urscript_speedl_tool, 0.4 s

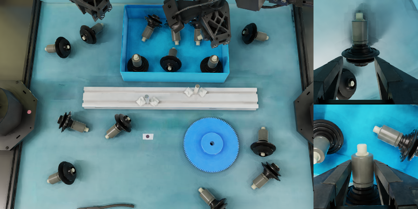R 121 687 395, 0 100 -1, -28 1 96, 25. L -206 700 470, -1 100 -1, 79 0 -61, 34. Camera 801, -2 96 27, 100 2 0

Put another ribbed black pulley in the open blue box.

speedl(in_tool([0.000, 0.002, 0.030, 0.00, 0.00, 0.20]), a=5) # right
rq_move(255) # right
speedl(in_tool([0.000, 0.000, 0.035, 0.00, 0.00, -0.02]), a=5) # left
rq_move(25) # left
